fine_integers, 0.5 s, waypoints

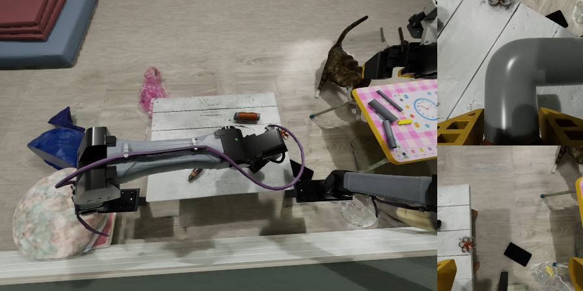R 275 -444 309, 48 -1 -88, -1 -100 1, 93. L 128 -137 99, 25 -45 -86, -84 -55 4, 43. Camera -24 14 615, 34 -4 -94, -5 -100 2
27497,-44424,30944,30345,-196,7706,9300,12841,-13690,9937,24538,-13088,6447,4293

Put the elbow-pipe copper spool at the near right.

27495,-44420,30950,30346,-196,7710,9300,9048,-20287,4993,22873,-15244,5860,0
